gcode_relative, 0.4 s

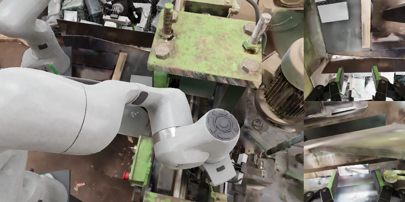R 514 -301 175, 1 2 -100, -47 -88 -2, 72. L 352 284 224, 1 0 -100, -95 32 -1, 59. Camera 347 -490 974, 7 48 -87, 99 -14 0

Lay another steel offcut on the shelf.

T1 G91 G1 X0.0 Y0.0 Z0.0 A-0.5 B-0.1 C-0.3 S71.6
T2 G91 G1 X0.0 Y0.0 Z0.0 A0.0 B0.0 C0.0 S59.9
